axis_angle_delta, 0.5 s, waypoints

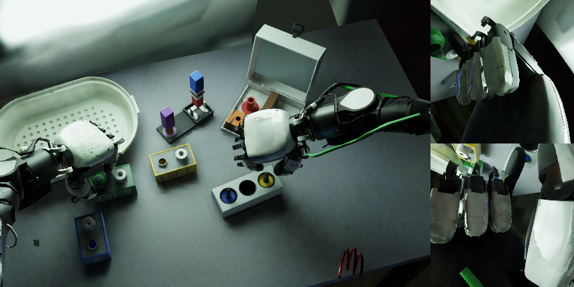R 391 -98 75, -43 25 -87, -49 -87 -1, 18, tips 42 95 67, 45 51 71, 24 75 5, 38 73 -10, 51 70 -25. L 500 218 48, -39 -31 -87, 61 -79 1, 37, tips 34 -100 76, 37 -37 79, 22 -73 12, 37 -72 -1, 51 -71 -14. Camera -18 164 1008, 46 -17 -87, -35 -94 0

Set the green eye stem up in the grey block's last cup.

right gripper: 2.4; thumb: 0.0 -0.1 0.0; index: 0.0 0.1 0.0
left position: 0.0 0.0 -0.3; rotation: -0.20 -0.67 -0.71 0.6; gripper: 0.9; thumb: 0.0 0.3 -0.1; index: 0.0 -0.3 -0.1
